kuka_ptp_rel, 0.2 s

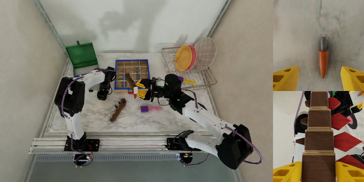R joints 35 66 42 9 -39 105, 242 -25 271, 29 93 -20, -45 -5 -89, 41. L joints -21 114 78 -59 -14 -107, 331 214 38, 2 25 -97, 99 -10 -1, 52. Camera -116 -2 854, 51 -2 -86, -1 -100 2

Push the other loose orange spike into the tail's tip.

R: GRIP(0.0)
L: PTP_REL {A1 0.12, A2 0.68, A3 -1.79, A4 2.89, A5 0.18, A6 1.32}
L: GRIP(53.0)
